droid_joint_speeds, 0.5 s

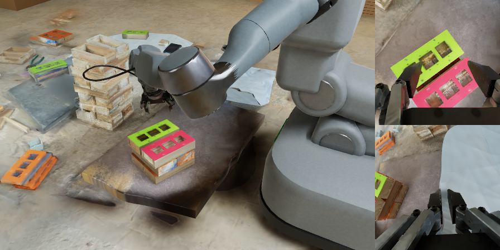R joints -78 26 2 117 86 -14 18, 385 -202 240, 58 38 -72, 9 -91 -41, 10. L joints 17 -26 39 -104 -48 43 26, 434 165 271, 20 -46 -87, -84 -53 8, 70. Camera -144 1025 927, 39 -72 -57, -88 -47 0

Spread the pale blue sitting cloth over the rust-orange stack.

[0.20, 0.37, -0.24, -0.08, -0.25, -0.08, 0.26, 1.00, -0.71, -0.01, 0.80, -0.12, -0.76, 0.00, -0.69, 0.32]
